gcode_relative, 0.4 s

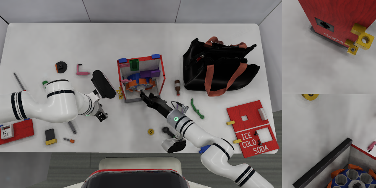R 340 -37 97, 64 58 -50, -11 71 69, 43. L 286 137 99, 10 -9 -99, -83 -55 -3, 32. Camera 147 -11 866, 25 0 -97, -1 -100 0

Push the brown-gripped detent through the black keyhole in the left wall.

T1 G91 G1 X-12.0 Y-13.1 Z4.8 A-0.8 B0.5 C1.9 S43.4
T2 G91 G1 X5.7 Y47.7 Z-12.5 A3.6 B3.0 C-7.3 S33.1
